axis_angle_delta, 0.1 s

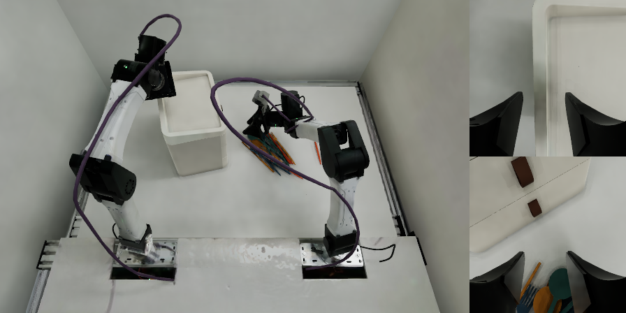R 454 -38 93, 25 91 -34, 95 -30 -10, 46. L 432 253 294, 66 17 -73, 24 -97 -1, 49. Camera -175 12 950, 50 0 -87, 1 -100 0

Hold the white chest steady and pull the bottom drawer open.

right position: 0.0 2.8 -1.7; rotation: 0.04 -0.14 0.99 12.3; gripper: 4.6
left position: -0.2 0.0 1.0; rotation: 0.06 -0.95 0.31 1.4; gripper: 4.8
